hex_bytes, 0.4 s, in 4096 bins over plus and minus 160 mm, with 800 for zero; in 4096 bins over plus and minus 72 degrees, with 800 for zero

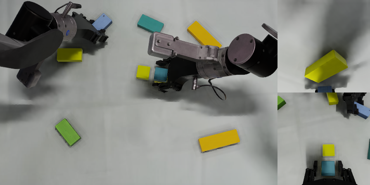R 40 835 252, -63 77 11, 17 0 99, 48. L -121 847 374, 34 87 37, -73 0 68, 29. Camera 865, -2 97 24, 100 2 0

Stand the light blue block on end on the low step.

84B8107627FD7FF80751A800800800800800800FFF
